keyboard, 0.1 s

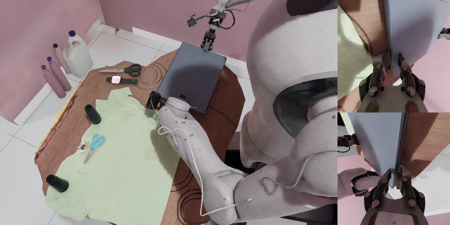R 176 829 841, -31 73 -61, 13 67 73, 17. L 47 850 546, 12 74 66, 37 -65 67, 20. Camera 905, 0 86 51, 100 0 0

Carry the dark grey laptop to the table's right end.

R> f2 w1 x15 L> f2 w1 x13
